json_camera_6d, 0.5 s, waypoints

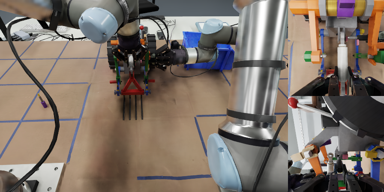R 23 -167 762, -99 11 -13, -2 71 70, 14. L -52 -132 677, 0 49 87, 100 -6 3, 21. Camera 562, 1 -71 -70
{"right": {"position": [0.023, -0.167, 0.762], "rotation": [-0.170, -0.695, 0.699, -0.019, 0.711, 0.702], "gripper": 0.014}, "left": {"position": [-0.052, -0.132, 0.677], "rotation": [-0.064, -0.871, 0.488, 0.998, -0.056, 0.031], "gripper": 0.021}}

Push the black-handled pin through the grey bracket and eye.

{"right": {"position": [0.023, -0.167, 0.762], "rotation": [-0.169, -0.694, 0.700, -0.013, 0.712, 0.702], "gripper": 0.000}, "left": {"position": [-0.052, -0.129, 0.682], "rotation": [-0.061, -0.865, 0.498, 0.998, -0.050, 0.036], "gripper": 0.000}}
